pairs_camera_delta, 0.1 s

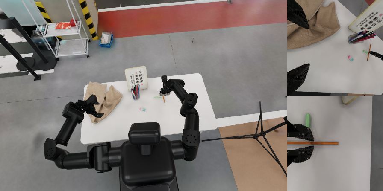R 190 -5 1615, -1 24 97, 99 -13 5, 17. L -334 114 1392, 52 14 84, 47 77 -43, 95. Camera 1437, -2 -48 -88

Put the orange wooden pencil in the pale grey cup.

R: position x=+0 y=+2 z=+4 rotation rx=+0.0 ry=+0.1 rz=+0.0 grip=-1 | L: position x=+0 y=+0 z=+0
